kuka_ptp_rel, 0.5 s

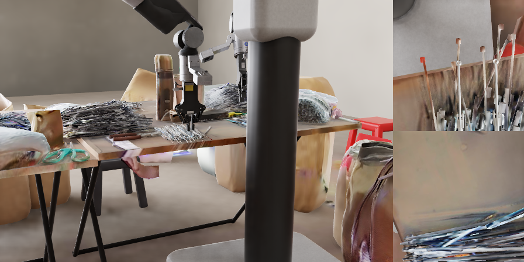R joints 77 20 -121 -69 61 47 48, 325 -77 97, -40 13 -91, 86 -27 -42, 39. L joints -67 35 127 -100 41 -6 -49, 236 138 23, 0 -1 -100, 6 100 -1, 7. Camera -1027 579 284, 92 -34 -20, -34 -94 -1

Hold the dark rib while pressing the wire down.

R: PTP_REL {A1 0.11, A2 -0.01, A3 -0.19, A4 -0.03, A5 0.21, A6 -0.11, A7 -0.04}
R: GRIP(40.0)
L: PTP_REL {A1 -1.15, A2 0.80, A3 -0.20, A4 -1.58, A5 -0.52, A6 -0.18, A7 -0.93}
L: GRIP(6.1)
